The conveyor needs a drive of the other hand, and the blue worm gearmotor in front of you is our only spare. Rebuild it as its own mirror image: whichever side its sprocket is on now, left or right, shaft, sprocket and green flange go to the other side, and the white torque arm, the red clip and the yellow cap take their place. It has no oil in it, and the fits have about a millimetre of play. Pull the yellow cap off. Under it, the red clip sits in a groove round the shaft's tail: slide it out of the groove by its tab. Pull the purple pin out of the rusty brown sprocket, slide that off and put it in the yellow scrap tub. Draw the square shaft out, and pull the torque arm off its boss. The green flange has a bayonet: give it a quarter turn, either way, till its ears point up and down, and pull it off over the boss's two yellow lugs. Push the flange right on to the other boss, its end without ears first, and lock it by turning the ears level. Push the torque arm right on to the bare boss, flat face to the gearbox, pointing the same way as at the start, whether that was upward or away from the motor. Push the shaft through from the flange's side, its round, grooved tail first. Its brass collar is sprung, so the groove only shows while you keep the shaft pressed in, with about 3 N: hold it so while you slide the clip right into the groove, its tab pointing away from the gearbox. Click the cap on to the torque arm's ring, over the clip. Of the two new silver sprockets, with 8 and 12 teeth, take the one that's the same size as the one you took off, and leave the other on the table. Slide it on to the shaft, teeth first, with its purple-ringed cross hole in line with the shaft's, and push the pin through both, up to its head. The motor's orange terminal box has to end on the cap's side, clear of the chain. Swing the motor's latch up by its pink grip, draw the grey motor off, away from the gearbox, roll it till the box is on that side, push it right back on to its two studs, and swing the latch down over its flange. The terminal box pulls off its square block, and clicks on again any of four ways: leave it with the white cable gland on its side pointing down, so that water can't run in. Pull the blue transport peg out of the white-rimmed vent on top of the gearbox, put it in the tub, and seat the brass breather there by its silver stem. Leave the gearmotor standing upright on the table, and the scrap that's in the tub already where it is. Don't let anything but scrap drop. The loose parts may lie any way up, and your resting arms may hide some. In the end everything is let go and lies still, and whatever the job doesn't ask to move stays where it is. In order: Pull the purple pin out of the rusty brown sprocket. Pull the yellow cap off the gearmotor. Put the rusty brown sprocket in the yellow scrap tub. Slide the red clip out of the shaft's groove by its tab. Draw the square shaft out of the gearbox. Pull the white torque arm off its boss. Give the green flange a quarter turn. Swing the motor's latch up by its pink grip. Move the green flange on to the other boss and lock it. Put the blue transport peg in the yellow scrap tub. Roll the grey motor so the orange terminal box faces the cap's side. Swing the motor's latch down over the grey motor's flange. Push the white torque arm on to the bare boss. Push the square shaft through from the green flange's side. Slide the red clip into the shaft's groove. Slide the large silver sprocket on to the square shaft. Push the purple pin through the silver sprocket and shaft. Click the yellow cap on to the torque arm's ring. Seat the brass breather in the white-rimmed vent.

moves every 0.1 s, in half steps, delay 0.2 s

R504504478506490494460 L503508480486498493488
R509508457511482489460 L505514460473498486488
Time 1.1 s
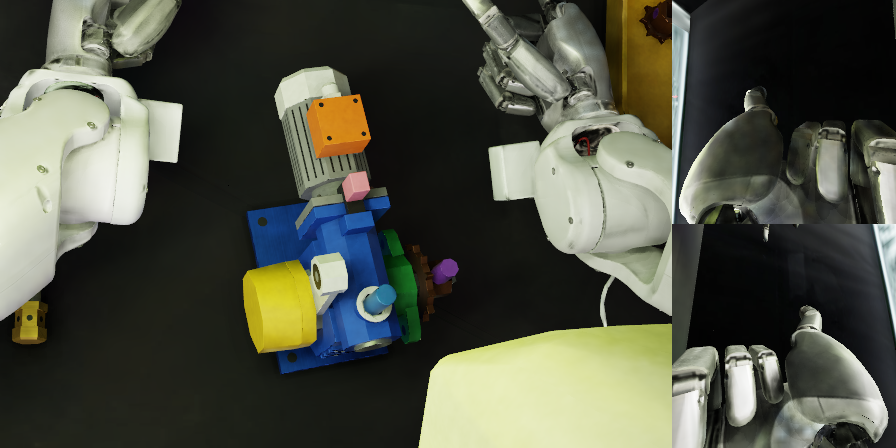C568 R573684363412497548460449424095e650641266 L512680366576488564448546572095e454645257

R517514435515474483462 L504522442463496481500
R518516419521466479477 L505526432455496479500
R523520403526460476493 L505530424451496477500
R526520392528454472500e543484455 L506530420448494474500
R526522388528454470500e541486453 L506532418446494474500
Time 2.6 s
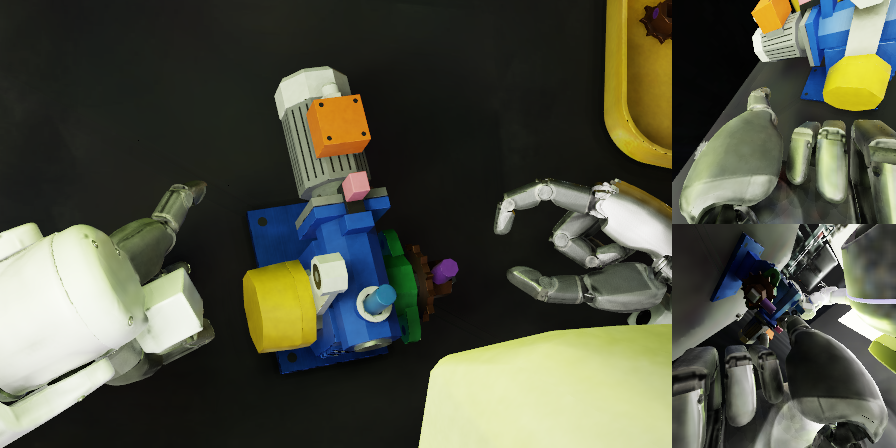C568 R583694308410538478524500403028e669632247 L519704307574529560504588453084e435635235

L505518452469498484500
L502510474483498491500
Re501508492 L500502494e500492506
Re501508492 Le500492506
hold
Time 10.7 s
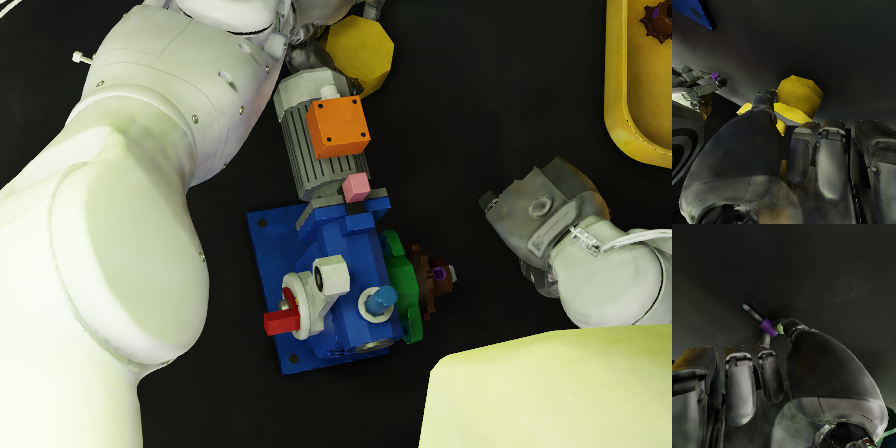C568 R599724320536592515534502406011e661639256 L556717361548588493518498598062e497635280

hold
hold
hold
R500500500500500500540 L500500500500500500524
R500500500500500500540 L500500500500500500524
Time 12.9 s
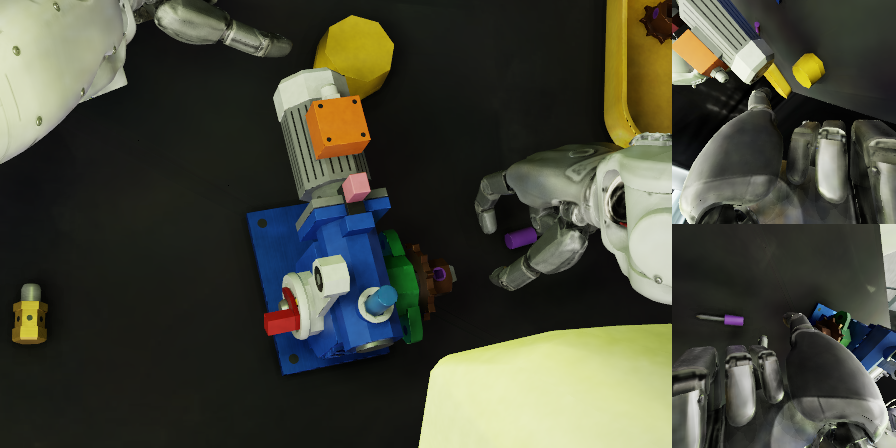C568 R589713313491592463494462408045e660643254 L530694356582557491497519598080e465624274

R496488496464542532500 L489502391471470462500e419522420
R493490489462542533500 L496508387474472466500
R491492489462542533500 L506512386476474468500
R491496491462542531500e508486497 L508516386474474468500
R493496491462544531500e508484499 L509516394478476472500
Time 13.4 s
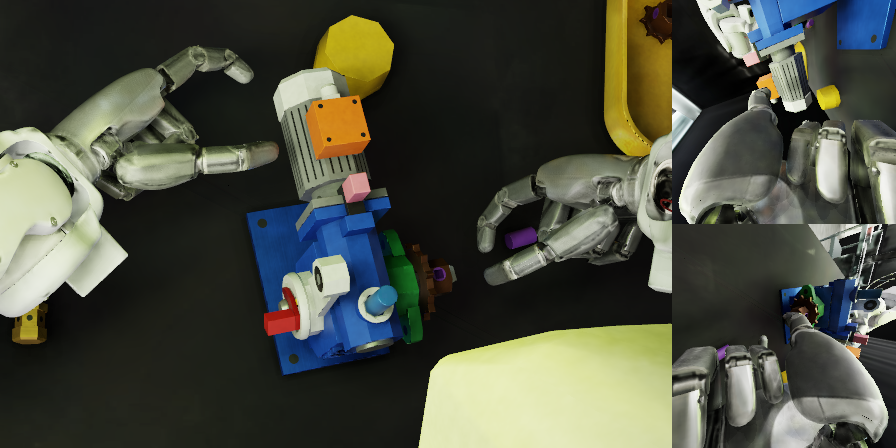C568 R587710310446563445480426435045e663637254 L528693327597522506484548586080e444627255

R492494495462544531500 L511516403480478477500
R490496493462542531500 L511516423483482483500
R488496493462542533500 L512518441487488487500
R490498495466538530500e504496496 L515524457494494494500e502534476
R490500495468536528500e504492500 L516528467e505538480
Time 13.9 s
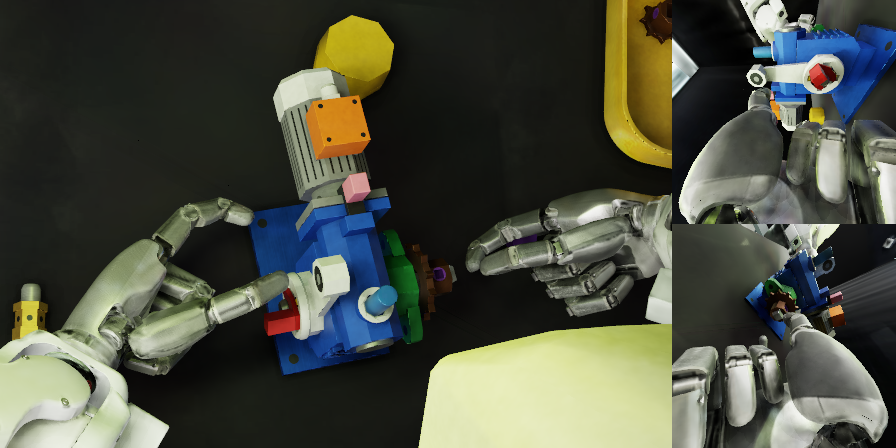C568 R583708307411521459489404476045e665637252 L531697302597502523482567572080e438633244

R474498494483520515500 L516530471
R459500487 L518526477
R455498489 L511514489
R459502489 L502504498e497512482
R476502494e493492516 Le495510480
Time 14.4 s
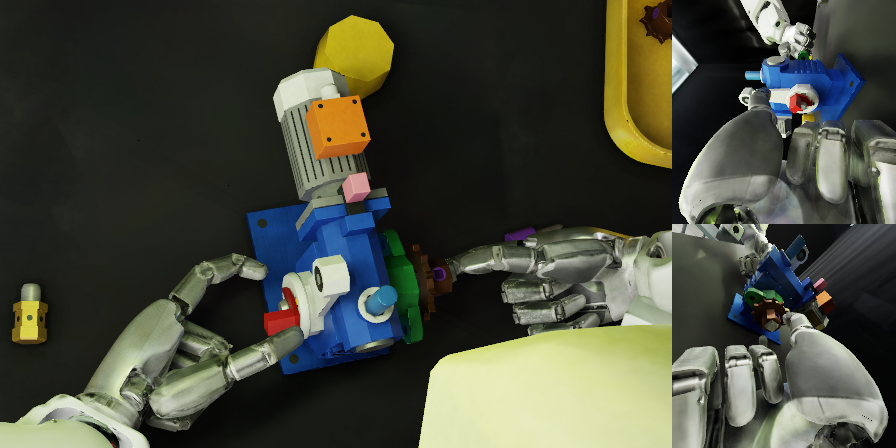C568 R576708305403501476501400494045e665637252 L535704294597501524482568571080e440640241

R494500498e497488512 L496504498
hold
hold
hold
hold
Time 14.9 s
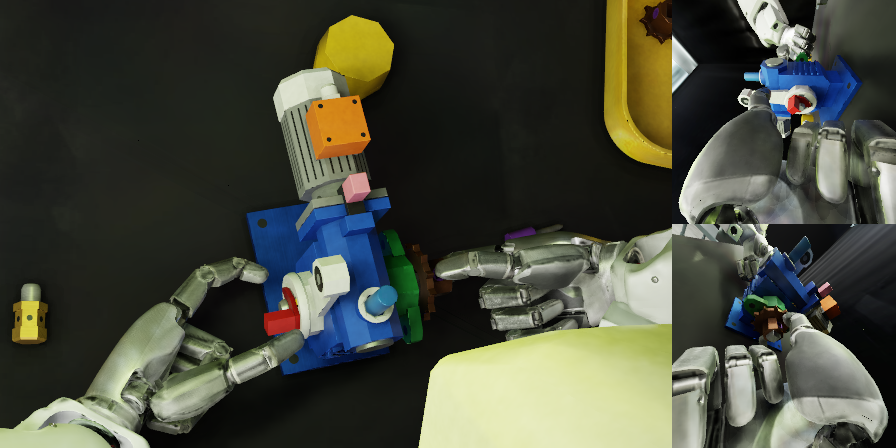C568 R572708304403501476501400494045e664637254 L535704293597501524482568571080e439642239

hold
R500502504500498502460
R500502506500498504460
R498500502500498500477
R498502500498500494477
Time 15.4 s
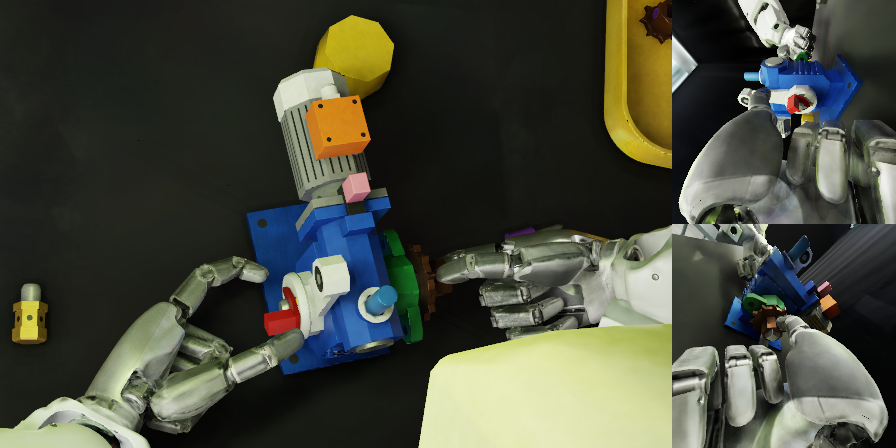C568 R572708305403500475502400494026e663637254 L535704293597501524482568571080e439642239

R500500498498502496477e501482510
Re501480510
R516500501
R530500506
R536500508
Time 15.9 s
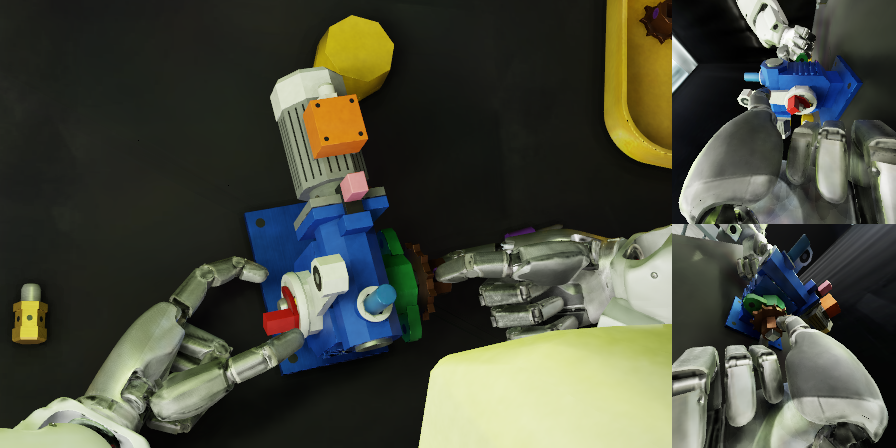C568 R573708305403501476500400495026e663635256 L535704293597501524482568571080e439642239

R537500509
R536502508e504480504
R534502508e504480506
R518498507
hold
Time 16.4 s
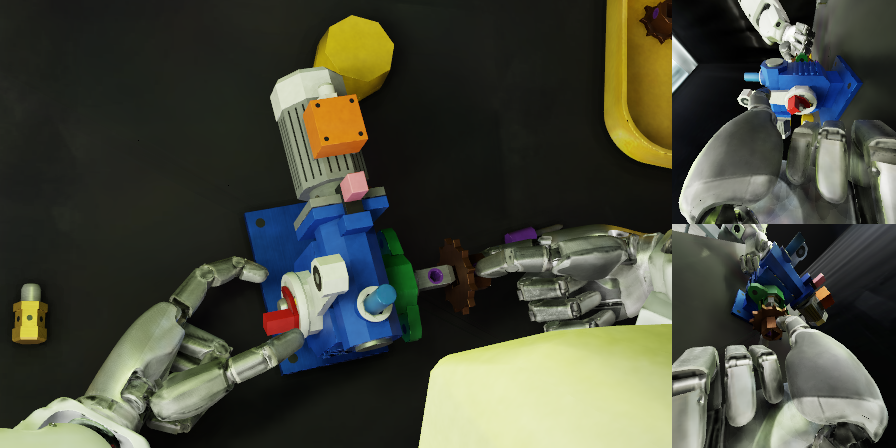C568 R582708307403501476500400495026e664632255 L535704293597501524482568571080e439642239

hold
hold
R510492507505500492490 L500498502504498500460
R521488515509498487490 L500496504508498501460
R538482527516494477490 L500496502506500500460
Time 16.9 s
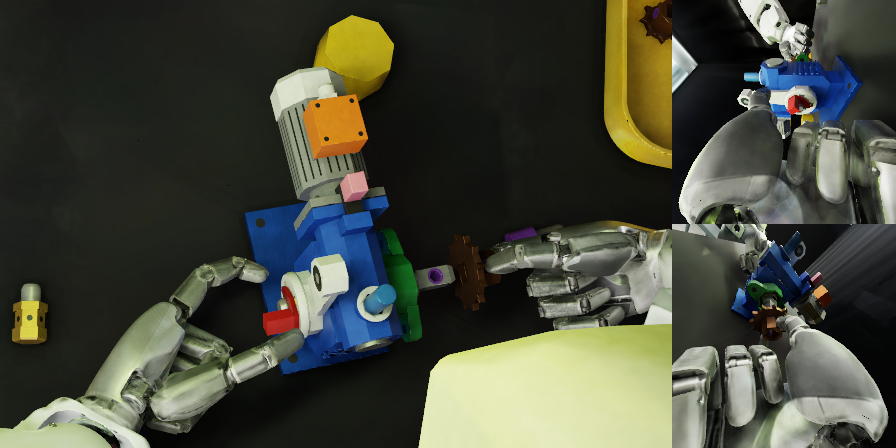C568 R584708308403502476499400494026e665630255 L535704294597501525482568571069e439642239

R550474536520492469490 L500498500502500500461e497510484
R567470551527492462490e510450499 L500500500500498500478e497512480
R578472558531490456490e508446501 L500502500500498500494
R584474566533488452490 L500500500498496504494
R586480568536488450490 L498500500496492506494
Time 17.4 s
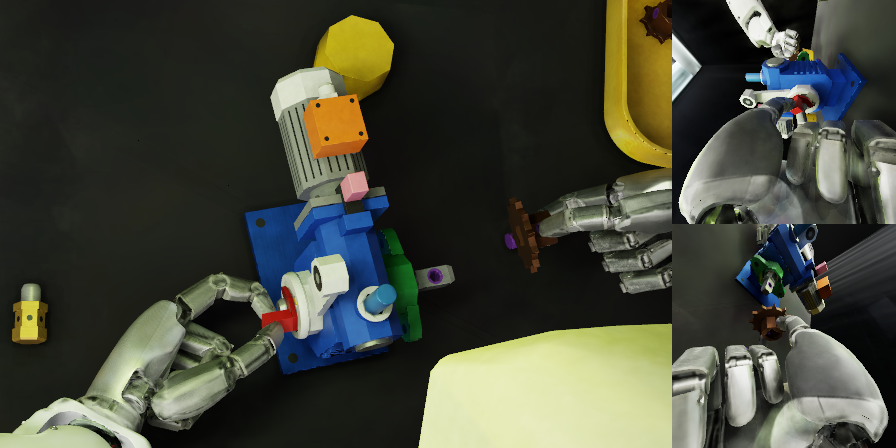C568 R598702317410534473472407475026e668622254 L535703294597500525481566573010e439644237

R585486570537488452490 L498500500498496504494
R587492570537486452490 Le497510480
R587500574539488453490e491472513 L503490490e494508474
R585504576541488455490e489474517 L504482478
R581506574541488457490 L504478476
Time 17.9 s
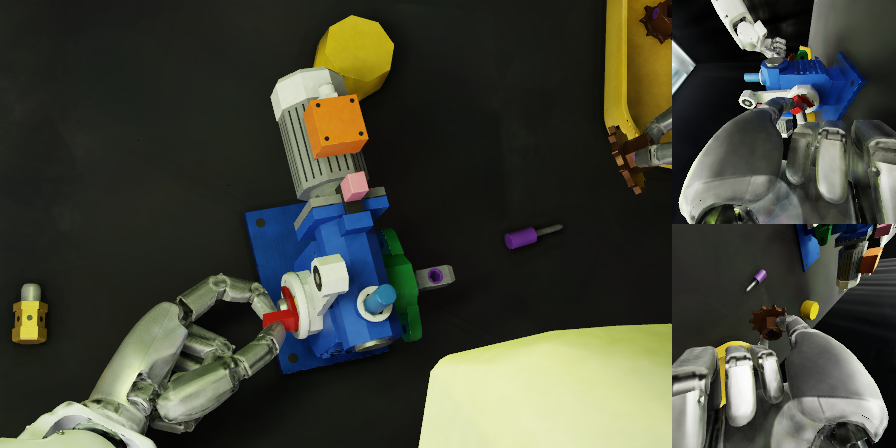C568 R622699337440579484441444442026e668615254 L536703293596503527478567571010e439644235

R577512571539490459490 L504476476
R564516561533492464490 L503486486
R551518550528494470490
R528540528517496485490
R509560511504498496490 Le499510482
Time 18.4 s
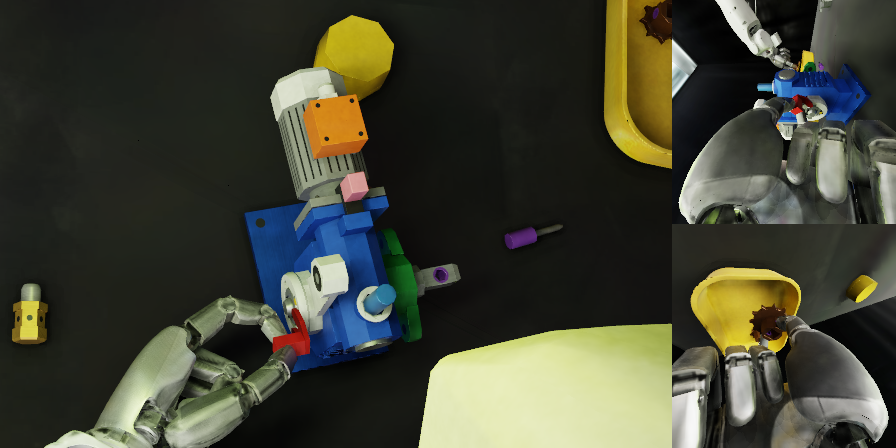C568 R643701355475596512435493425026e665613259 L537698288596503527478567571010e437642232

R504556502e476518528 Le499510480
R498546502e478514523
R498522502
R498506500
hold
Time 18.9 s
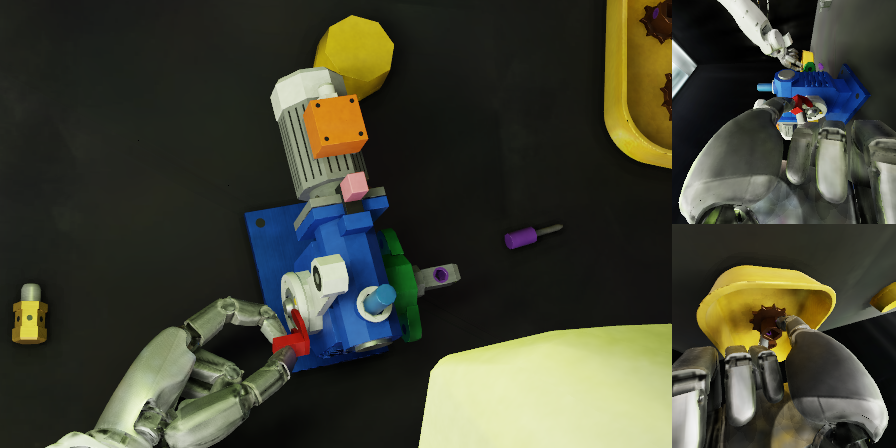C568 R646714358480597516436499424026e660618265 L537698288596503528477567571010e437643231

hold
hold
hold
hold
R500500500500500500525 L480500497
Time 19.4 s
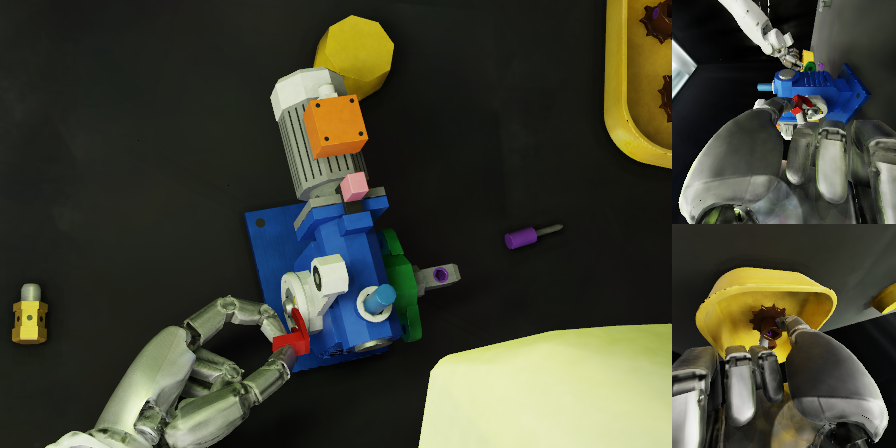C568 R646714358480597516436499424026e660618265 L537698288596503528477567571010e437643230

R500500502500500500525 L462500493
R505482490500500500519 L455496519505508508494
R508466476 L453490543513516517494
R500460464502494500500 L451480575520522527494
R483460455502488502500 L453474595526528536494
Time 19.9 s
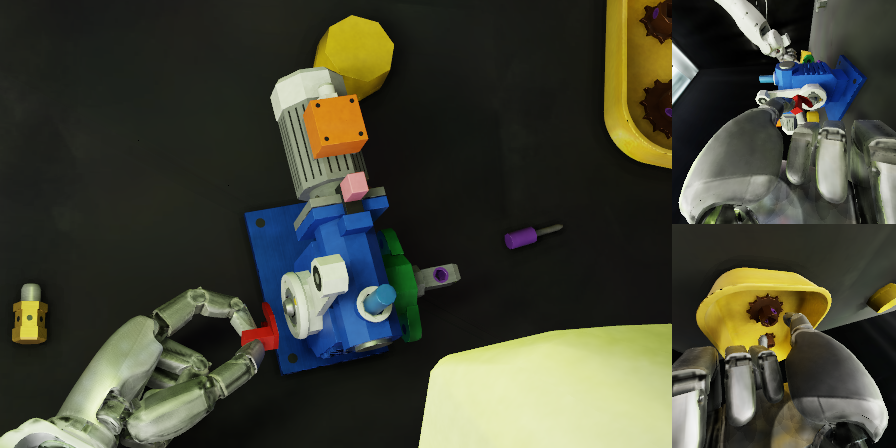C568 R646712357479597516436499423045e661617263 L529698290597506523478563574010e434638229

R454472445502478504500 L466466612527530540494
R424486437504466506500 L478462619527530544494
R409492430503460510500 L498460620529530546494
R405492427503456510500 L510460621529528546494
R403494429503454510500e507492484 L530464616527528548494
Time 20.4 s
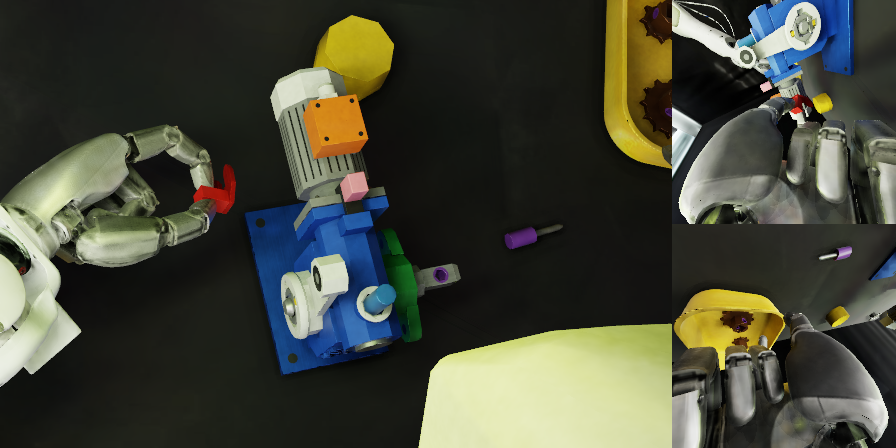C568 R632704342472595513455498411046e669612252 L521690318592540501483536592010e435631237

R401498429503454512500 L544470611526528552494
R399500431503456512500 L559484598526528554494
R399504431501458512500 L570496587524526554494
R398506435499460512500 L584516568520526556494
R400508439499462512500 L593530553518524557494
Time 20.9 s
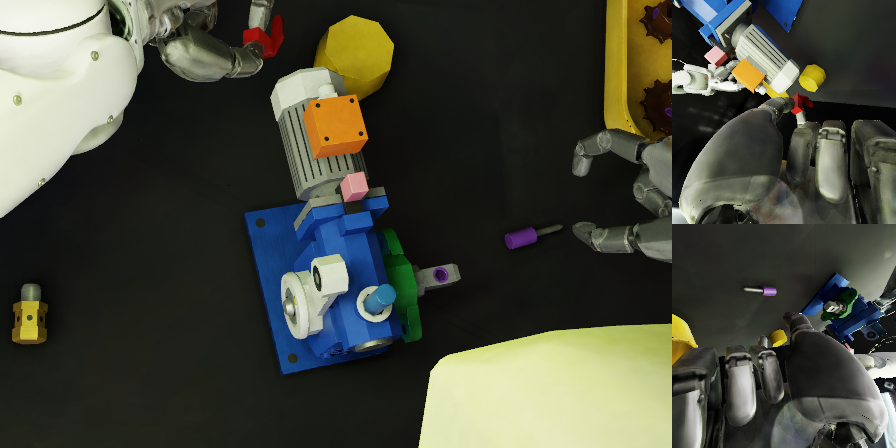C568 R604703322458591500497498400046e670612250 L531684347560580496499506600010e450628261

R417510450501470510500 L594546529516522553494
R433510461501478508500 L594556510515522551494
R444510474500488504500 L574556499509518541494
R451512483 L561548494506512528494
R457512487 L534544496503506518494
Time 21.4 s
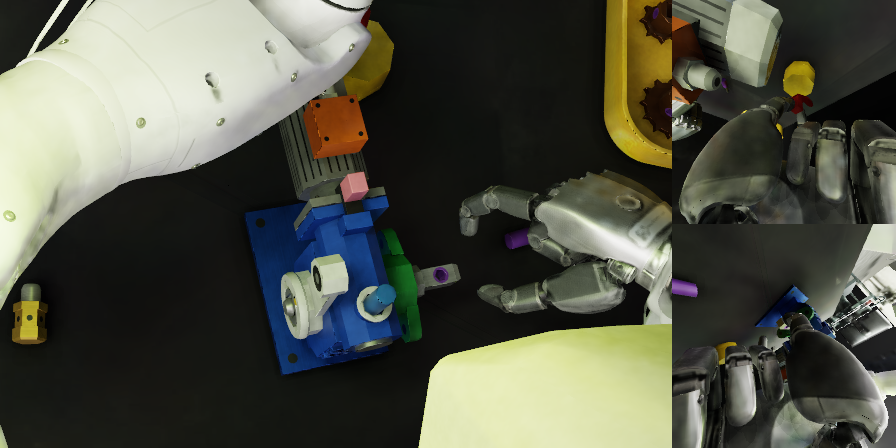C568 R581706308451586487525500403046e665614258 L554696357513599502520495598010e478626279

R461512489 L520540495501504508494
R480506495 L506538498
R496502500 L504536498
L502520500
L504504498
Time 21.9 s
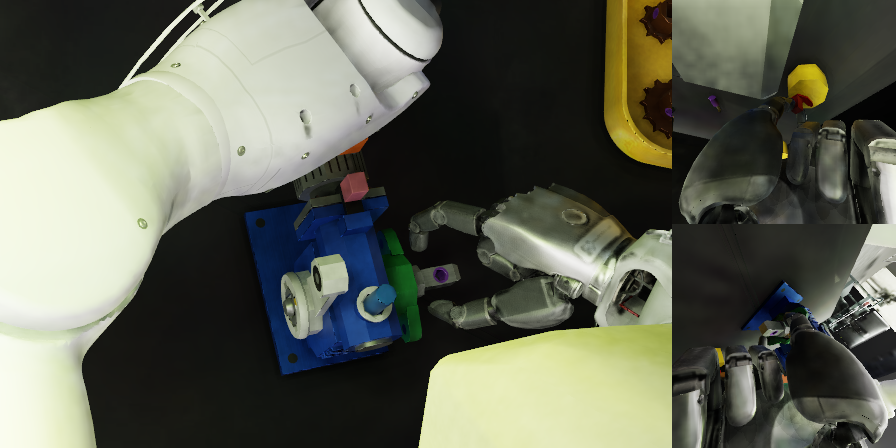C568 R572708305451586487526500403046e661616264 L560708356501600504525496597010e490629282

hold
hold
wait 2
R500500500510500503460 L500500502500500498540
R498500498520498505460 L500500500500500498540
R498500496522498506481 L492482493500500500540
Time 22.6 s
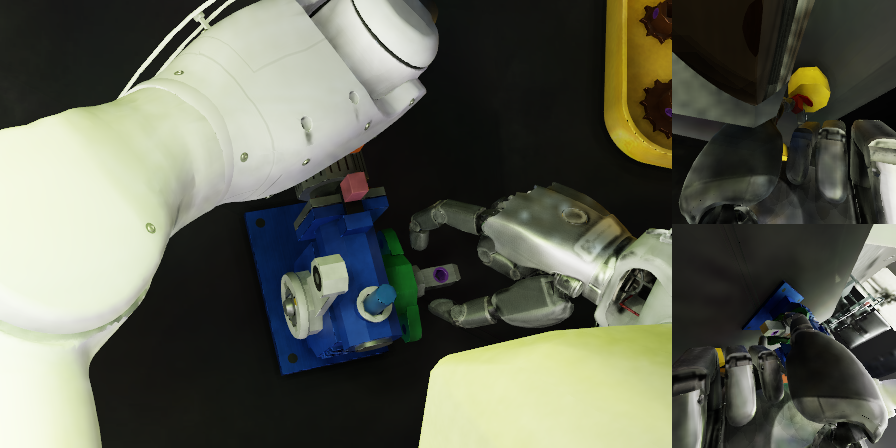C568 R572708306451586488526501403033e661616264 L561709356501600504525496597014e490630281

R500500498522498506490 L487464491500500500532
R500500498516502505490 L476454494496492496521
R500500498508506503490 L472452492493486491507
R500502498504506500490 L470458496483470479500
L472464500476456466500
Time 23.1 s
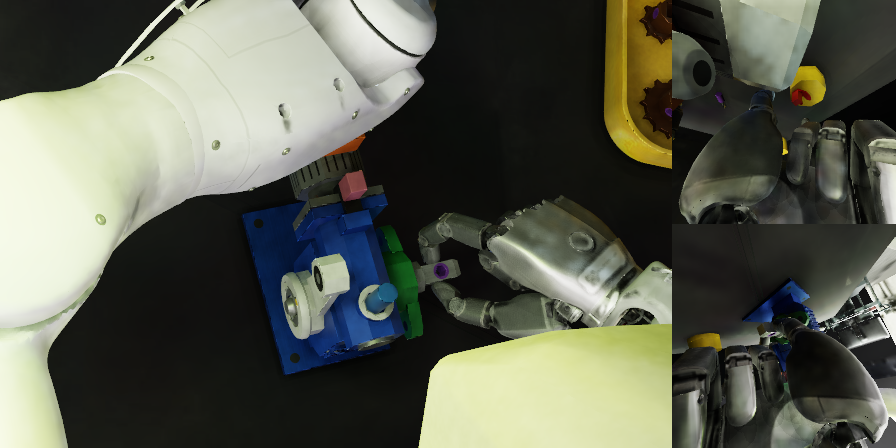C568 R571708305447585503524519405013e662618263 L558701354503600503521497598071e484627281

R518502503 L470470500474452464500
R534502508 L468470500472452464500
R543502511 L468474496470454464500
R545502511 L468476492471454462500
R545502511 L469480488471454462500e457490481
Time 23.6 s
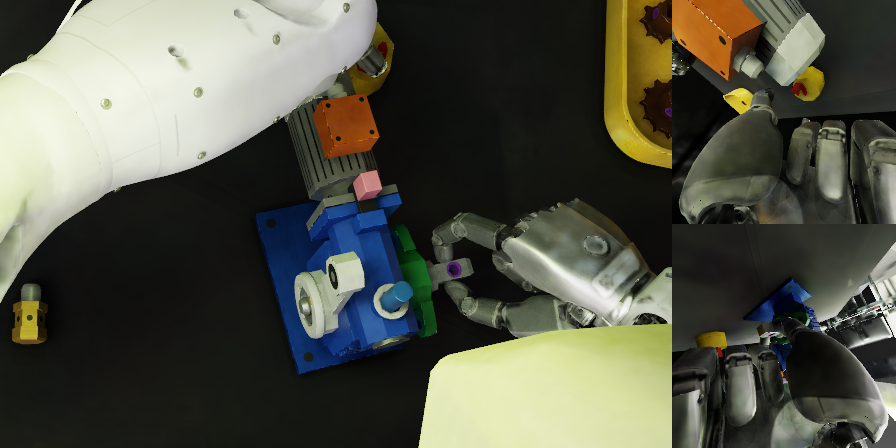C568 R576708306446584505523520405013e663618261 L550691354536592488483520596071e472628277

R545502511 L467484486468456464500e459458487
R547502511 L463484483468458464500
R547502513 L463488479468458464500
R545502513 L464494473466458464500e456482473
R545502511 L464494473466458464500
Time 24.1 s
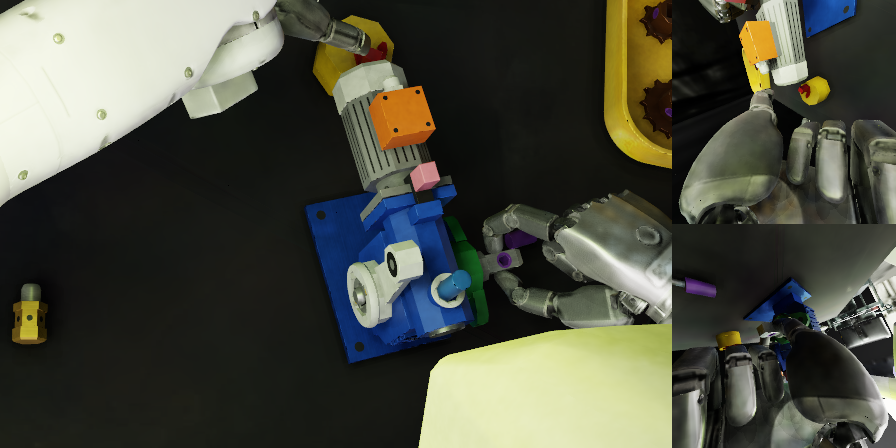C568 R587708309446584505523521405013e668617255 L541686350572568486460558571071e461625272

R545502509 L462500467464460463500
R543502511 L463506459460462463500
R526502506 L465512455460462463500e459496459
R508502501 L465514451460462463500e461496457
L468518446458464467500
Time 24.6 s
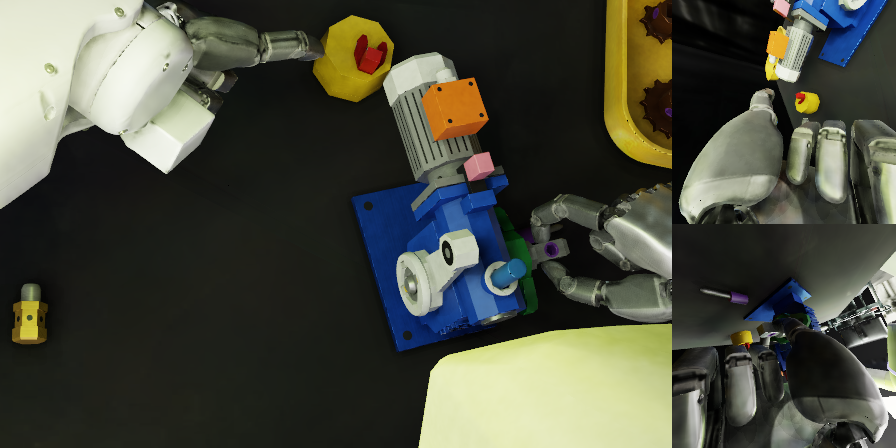C568 R597708312446584505523521405013e670616250 L533686342593538498465587534071e450625263

L470524440456464467500
L474532434454464469500
L477536428452466471500e473500458
L487540423450468476500e478494466
L498546418447468482500
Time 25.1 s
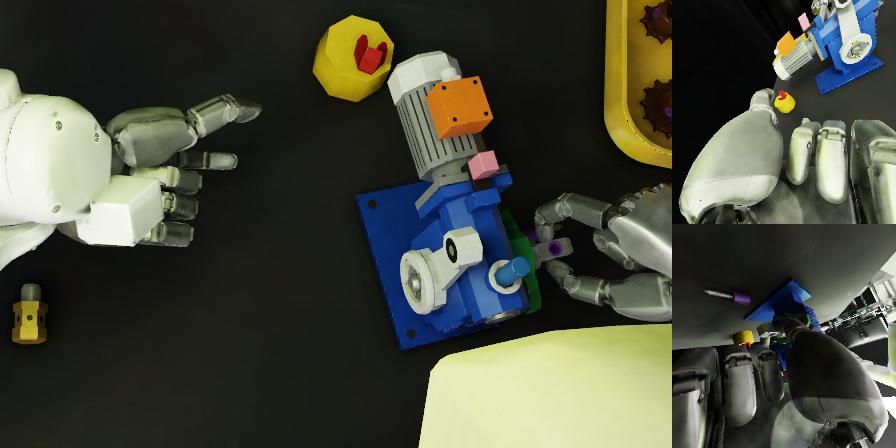C568 R598708312447584506522521405013e670616250 L525694324597508525497598481071e439627249

L514548419448470492500
L527550422450474501500
L536536440459478507500
L541524459467484512500
L544508477483492507500
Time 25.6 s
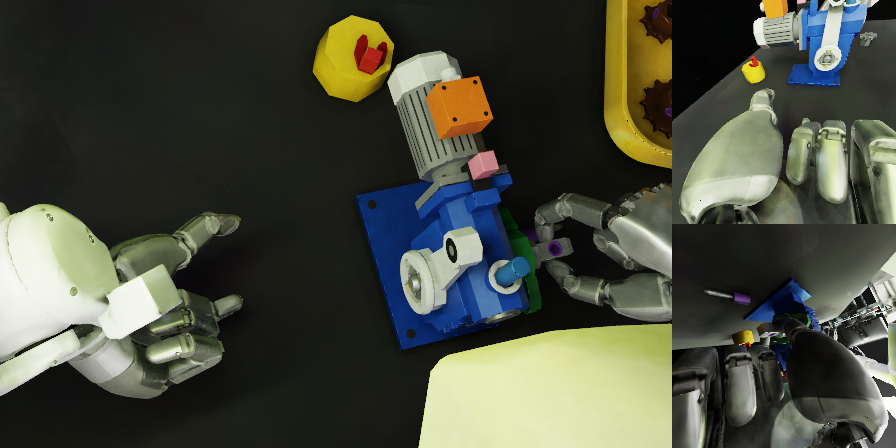C568 R598708312447584506522521405013e670616250 L528706302587516546517578440071e437629244

L545498487
L543492493
L540490497
L520494499
hold
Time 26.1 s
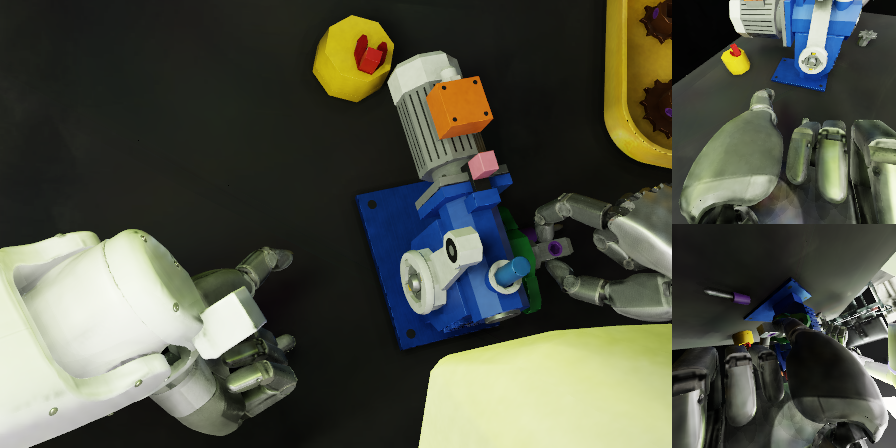C568 R598708312447584506522521405013e670616250 L540707297584525549518572433071e440633248

hold
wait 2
R498502498488500497490
R494502498478500494490
R486500495480500495490
R478498492480500495490
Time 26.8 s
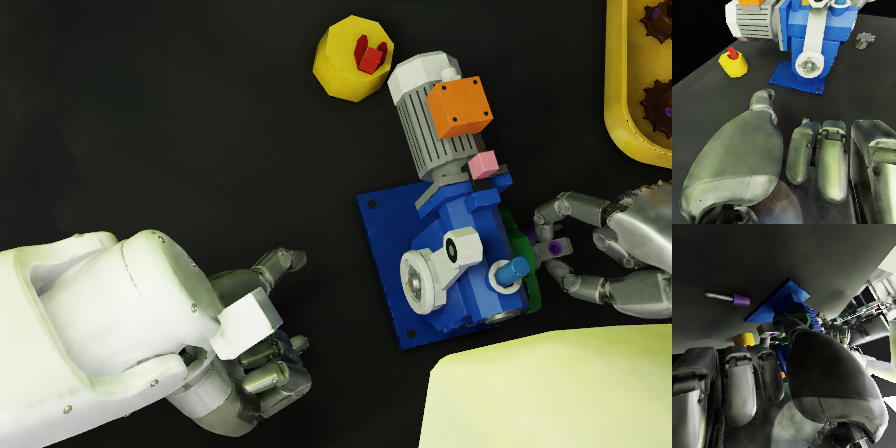C568 R598708312448585501522514404013e670615251 L541706297584525549518572433071e441633249

R469498490488498497490
R461500489
R457500487
R457498487
R457498487
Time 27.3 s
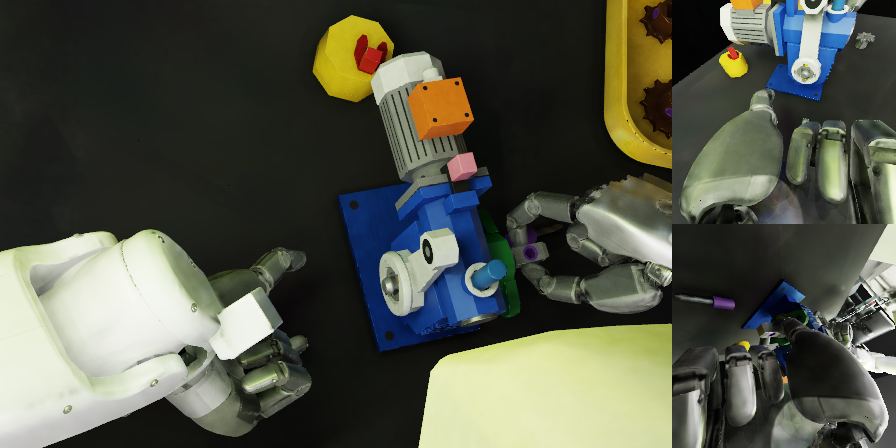C568 R591708311451587492522503402013e668614254 L541706297584525549518572433071e441633249

R457498489
R457498489
R459500487
R459498487500496502491
R457498487
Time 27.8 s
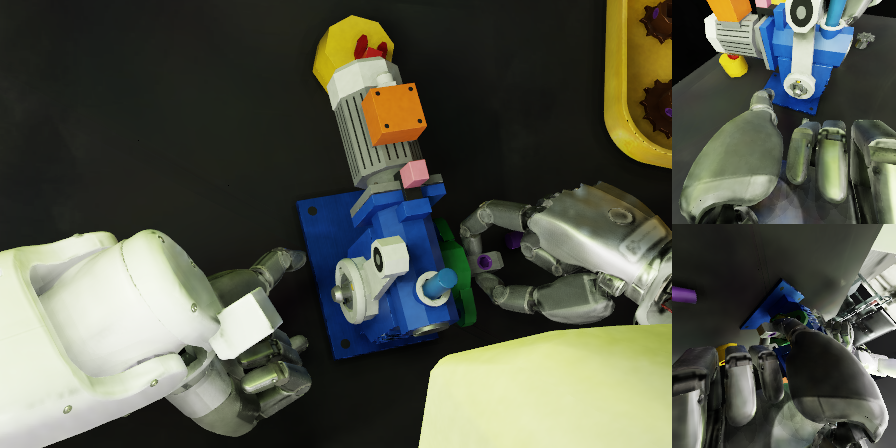C568 R581708308451587492522503402013e665615259 L541706297584525549518572433071e441633249

R457498489
R459498489
R476498492
R492498497
hold
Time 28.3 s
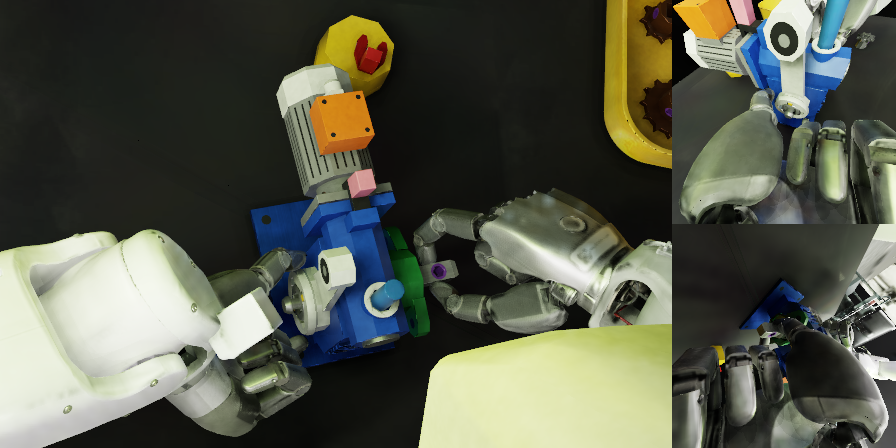C568 R571708305451586491523503403013e661616264 L541706297584525549518572433071e441633249

hold
R508498501
R516498503
R530500506
R537500509
R539500511
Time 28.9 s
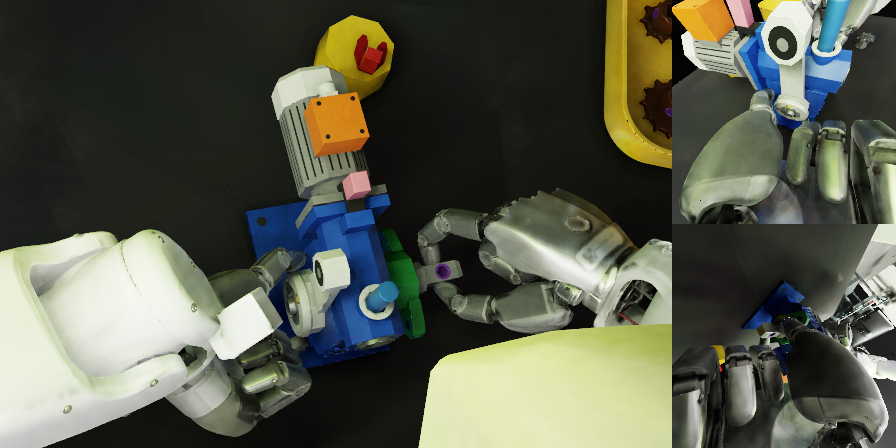C568 R573708305450586491524503403013e662616263 L541706297584525549518572433071e441633249

R539500511
R539498511
R541498511
R541500511
R539500511
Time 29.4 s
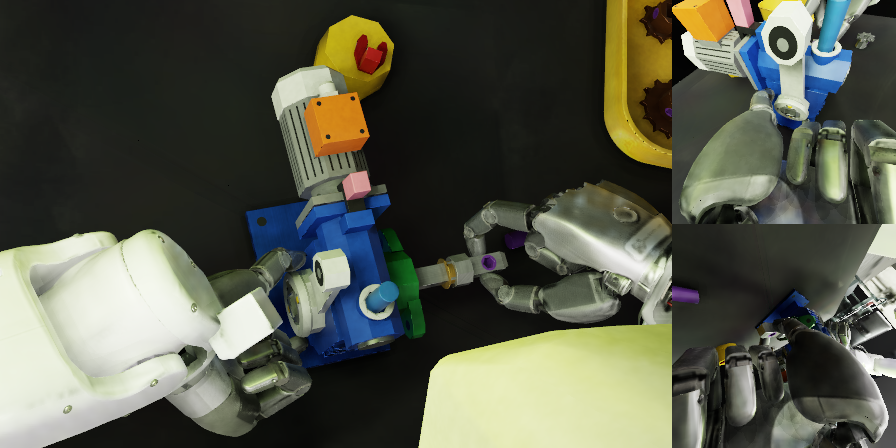C568 R584708308450586491524503403013e666615258 L541706297584525549518572433071e441633249

R539500511
R539500511
R539498511
R537498511
R522500506
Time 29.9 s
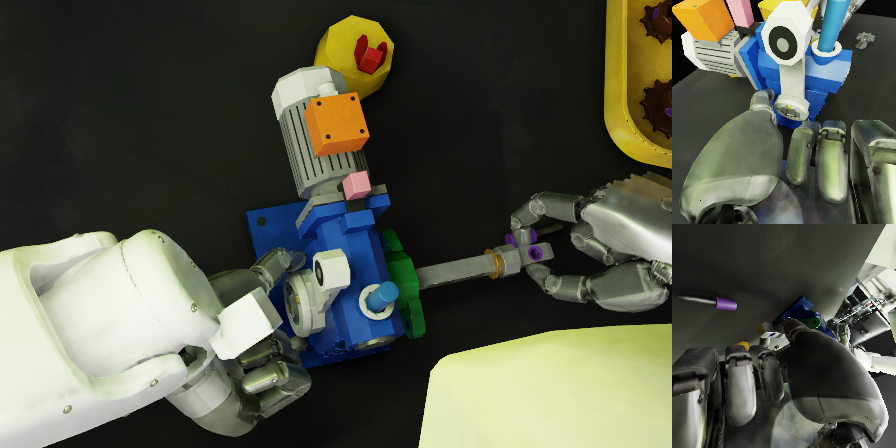C568 R595708311450586490524503403013e668614253 L541706297584525549518572433071e441633249

R506500500
hold
hold
hold
R498504522500504498491 L502502500496500500460
R497510546500508496491 L502502502494498502460
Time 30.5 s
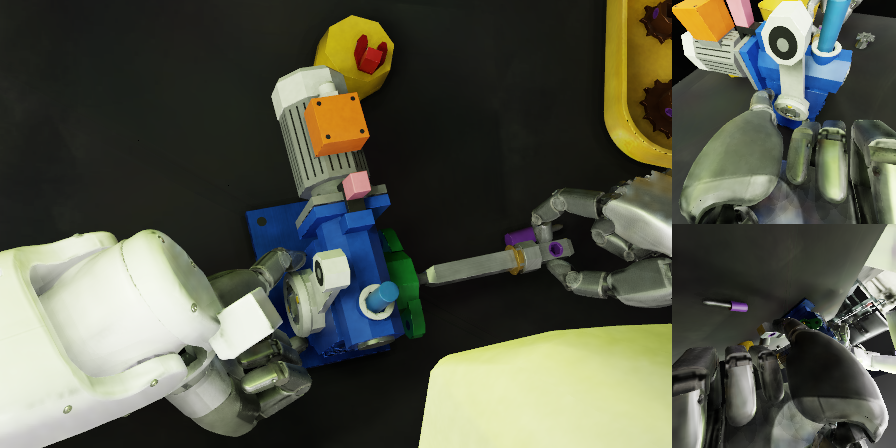C568 R598708312450586491524503403013e669614253 L541706297584525549518572433071e441633249

R493518572500514496491 L504500500494500502460
R494524592500516496491 L502500500494500500460
R492524590498514496491 L500500500496500500460
R490524582498514496491
R492530552500510496491 L486500495
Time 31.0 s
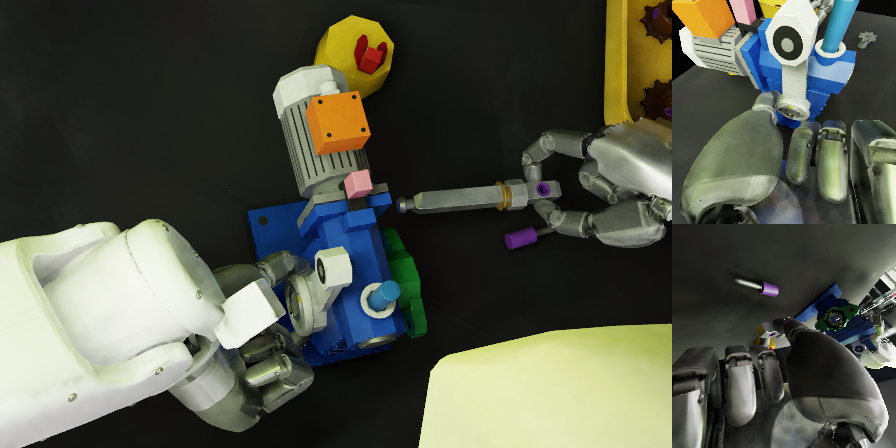C568 R598712330452588496513502401013e662617262 L541706298583527549517570431053e441633250

R496536526 L471500490
R499538510 L465502490
R496534502 L464500492
R498520500 L480500497
R498504500 L494500502
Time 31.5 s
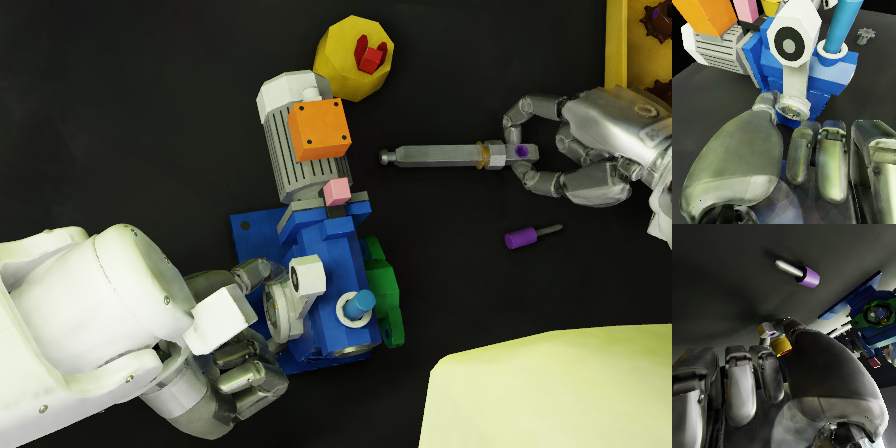C568 R597720340454589498507502400013e654623270 L537706296583528548517569430053e439632247

hold
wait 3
L502500500510502501490
L504500500518504503490
L516500505512502503490
L529500510
